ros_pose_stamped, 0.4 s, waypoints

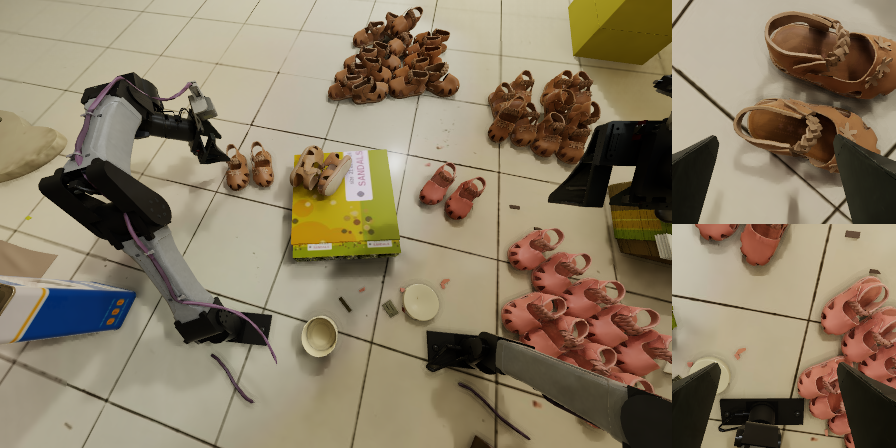R 277 -354 310, 50 -2 -87, 1 -100 2, 87. L 504 420 111, 42 -59 -69, -86 -50 -9, 87. Camera 93 8 612, 34 7 -94, 9 -100 -4
right_pose: {position: {x: 0.2768, y: -0.3543, z: 0.3101}, orientation: {x: 0.966, y: 0.008, z: 0.257, w: 0.010}}
right_gripper: {position: 0.0870}
left_pose: {position: {x: 0.5043, y: 0.4197, z: 0.1108}, orientation: {x: 0.788, y: -0.475, z: 0.359, w: 0.158}}
left_gripper: {position: 0.0866}

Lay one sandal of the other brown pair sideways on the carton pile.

right_pose: {position: {x: 0.2769, y: -0.3541, z: 0.3102}, orientation: {x: 0.966, y: 0.008, z: 0.257, w: 0.010}}
left_pose: {position: {x: 0.5113, y: 0.4123, z: 0.0937}, orientation: {x: 0.776, y: -0.473, z: 0.379, w: 0.175}}
left_gripper: {position: 0.0870}
